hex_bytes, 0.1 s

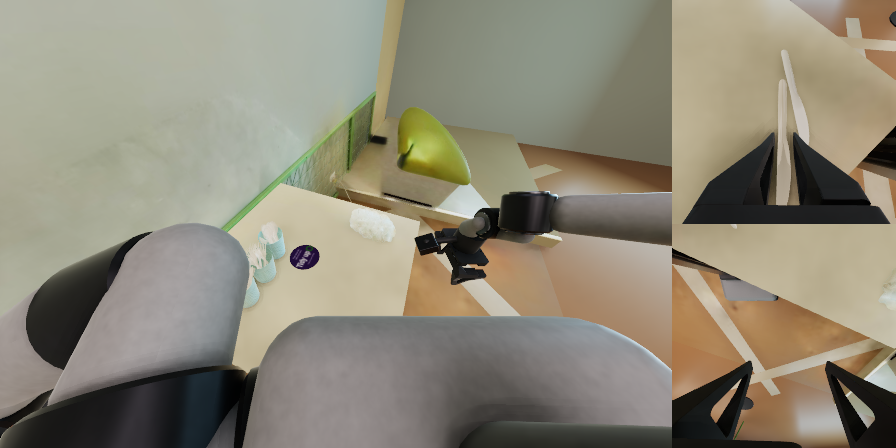R 297 452 283, -1 100 -2, -1 2 100, 90. L -51 669 80, 61 71 35, 50 0 -87, 22. Base. Camera 682, 1 72 69, 100 -1 0

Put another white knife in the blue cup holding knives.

8008008008008008000167FA8298027F680A7F0E33800800800
